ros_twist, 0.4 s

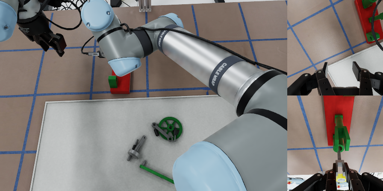R 712 104 157, 51 -2 -86, 4 100 0, 21. L 599 304 237, 0 0 -100, -42 -91 0, 57. Camera 176 -4 792, 41 2 -91, -2 -100 -4

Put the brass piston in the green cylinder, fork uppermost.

right_twist: {linear: {x: 0.000, y: 0.000, z: -0.011}, angular: {x: 0.00, y: 0.00, z: 0.00}}
right_gripper: {position: 0.000}
left_twist: {linear: {x: 0.000, y: 0.000, z: 0.000}, angular: {x: 0.00, y: 0.00, z: 0.00}}
left_gripper: {position: 0.057}
